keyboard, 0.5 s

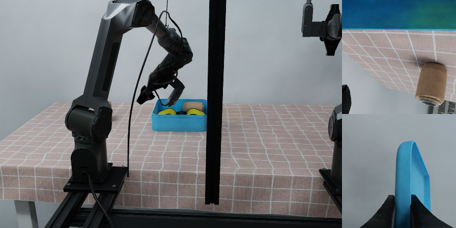R 479 111 1101, 21 17 96, 3 -99 17, 10. L -88 312 1154, -54 70 46, -38 29 -88, 87. Camera 419, 0 32 95, 100 1 0

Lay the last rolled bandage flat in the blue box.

R> x10 L> a65 f9 s5 k6 e1 j12
